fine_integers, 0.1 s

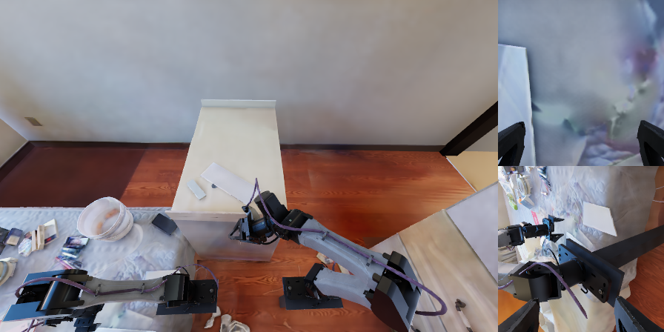R 142 50 376, -7 79 -61, 7 -61 -79, 52. L -40 613 46, -5 -3 -100, 100 1 -5, 79. Camera -78 30 1046, 63 -4 -78, -3 -100 2
14157,4961,37583,-22282,-1136,465,5201,-4014,61252,4587,-21989,-22218,843,7880

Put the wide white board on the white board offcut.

11626,11862,34635,-21448,-2562,-554,5306,-7989,63187,4132,-24265,-21084,1745,8806
